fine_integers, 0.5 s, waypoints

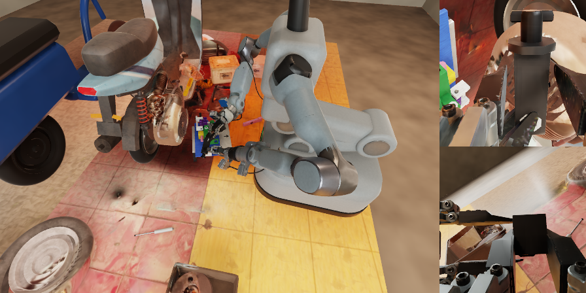R 300 192 317, 27 96 -9, 86 -28 -42, 22. L 288 236 300, 86 -27 -43, 51 44 74, 36. Camera 63 880 1126, 16 -63 -76, -97 -25 0
30022,19156,31666,-16093,-7366,-10541,2194,28811,23627,29991,12109,16443,4206,3608

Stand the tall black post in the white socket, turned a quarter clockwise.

29924,18876,31365,-16251,-8540,-10171,0,25143,24578,31656,12124,16437,4154,3668
